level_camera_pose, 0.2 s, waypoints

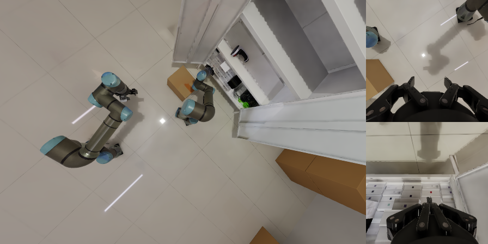R 515 1016 568, 61 55 56, -68 0 74, 0. L -269 902 218, 0 100 0, -99 0 -16, 88. Camera 1301, 19 98 0, 98 -19 0
R629754392561555556432500574000 L433726304500600500401500484088

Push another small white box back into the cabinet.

R629757391562553557432500574000
